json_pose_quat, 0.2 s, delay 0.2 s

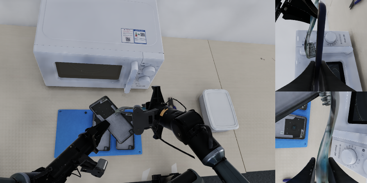R 243 -200 204, 50 20 -84, 85 7 52, 15. L 186 -63 209, 70 -70 -15, -10 11 -99, 6. Camera -5 -10 867, 41 -22 -88, -8 -98 21
{"right": {"position": [0.243, -0.200, 0.204], "rotation": [0.126, 0.634, 0.720, 0.253], "gripper": 0.015}, "left": {"position": [0.186, -0.063, 0.209], "rotation": [0.253, -0.288, 0.701, -0.601], "gripper": 0.006}}

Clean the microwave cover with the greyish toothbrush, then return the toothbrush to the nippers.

{"right": {"position": [0.191, -0.238, 0.200], "rotation": [0.130, 0.629, 0.729, 0.237], "gripper": 0.000}, "left": {"rotation": [0.252, -0.288, 0.702, -0.600], "gripper": 0.000}}
